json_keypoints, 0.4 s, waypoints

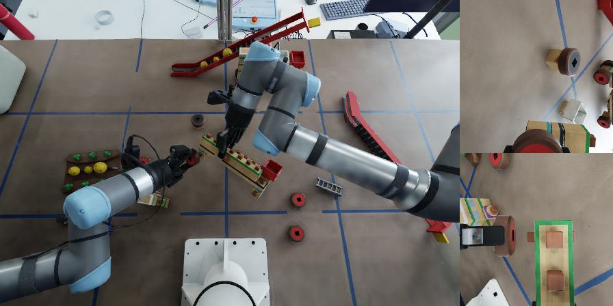R 382 1 112, -58 33 -74, 53 -54 -65, 32. L 369 108 106, 53 -53 -67, 59 -34 73, 52. Camera 184 -5 699, 32 -2 -95, -3 -100 1
{"right": {"points": [451.3, -39.1, 201.4, 368.1, 15.2, 129.2, 395.9, -13.1, 94.9]}, "left": {"points": [305.7, 171.4, 185.4, 390.4, 96.1, 131.9, 348.1, 120.2, 79.3]}}

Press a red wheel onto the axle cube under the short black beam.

{"right": {"points": [450.6, -35.9, 202.0, 375.7, 10.2, 119.8, 386.4, -0.7, 106.4]}, "left": {"points": [306.6, 171.2, 183.3, 379.4, 102.9, 115.0, 361.1, 113.3, 92.2]}}
